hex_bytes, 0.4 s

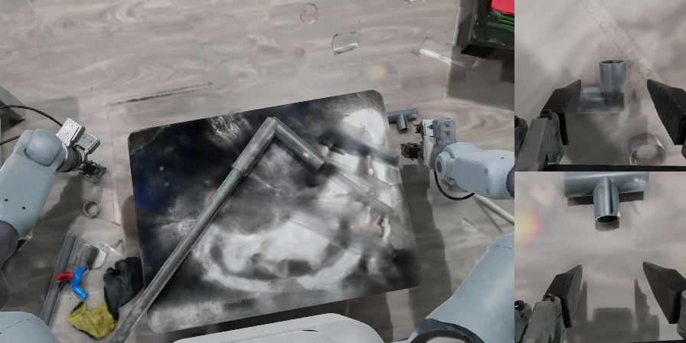R 426 1327 380, -5 91 41, 99 0 13, 55. L -441 1326 317, 7 99 12, 86 0 -52, 56. Camera 1381, 0 97 22, 100 0 0

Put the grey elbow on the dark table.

80080080080080080073A81681089B8048057ED732
